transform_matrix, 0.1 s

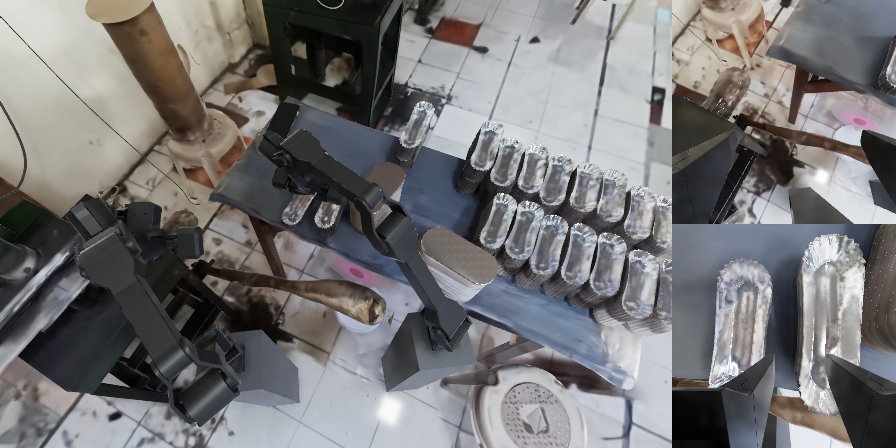R 376 17 136, 24 -15 -96, -43 -90 3, 34. L 230 334 243, 62 -6 -78, -10 -100 0, 84. Camera -153 -2 915, 48 -3 -87, -10 -99 -2
right matrix: 0.869 -0.431 0.243 0.376 -0.405 -0.901 -0.153 0.017 0.285 0.035 -0.958 0.136; gripper: 0.034
left matrix: 0.780 -0.096 0.618 0.230 -0.076 -0.995 -0.059 0.334 0.621 -0.001 -0.784 0.243; gripper: 0.084

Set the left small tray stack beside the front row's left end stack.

right matrix: 0.872 -0.429 0.233 0.380 -0.398 -0.901 -0.170 0.013 0.283 0.056 -0.957 0.129
left gripper: 0.085
